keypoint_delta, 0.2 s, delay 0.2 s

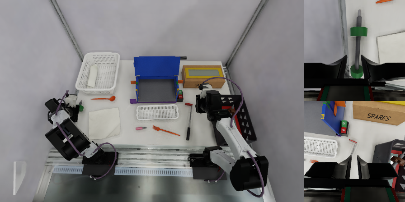R 271 821 455, -12 65 75, 99 0 16, 18. L -504 901 419, -17 81 56, 97 23 -3, 46. Camera 960, 0 86 51, 100 0 0

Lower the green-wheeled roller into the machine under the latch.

R500500500504500501496500499 L504522498508501498499499502
